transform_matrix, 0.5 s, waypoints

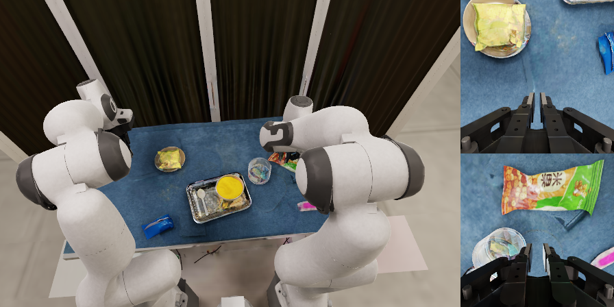R 466 -261 140, 0 4 -100, -60 -80 -3, 16. L 540 380 164, -25 -16 -95, -96 -4 26, 8. Camera -155 -12 1101, 57 -2 -82, -8 -100 -3
right matrix: 0.802 -0.597 0.002 0.466 -0.596 -0.802 0.036 -0.261 -0.020 -0.029 -0.999 0.140; gripper: 0.016
left matrix: 0.080 -0.964 -0.254 0.540 -0.986 -0.040 -0.160 0.380 0.144 0.263 -0.954 0.164; gripper: 0.008

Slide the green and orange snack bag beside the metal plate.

right matrix: 0.827 -0.563 -0.004 0.443 -0.563 -0.827 0.007 -0.303 -0.007 -0.003 -1.000 0.084
left matrix: 0.081 -0.963 -0.255 0.540 -0.986 -0.041 -0.160 0.380 0.143 0.265 -0.954 0.164
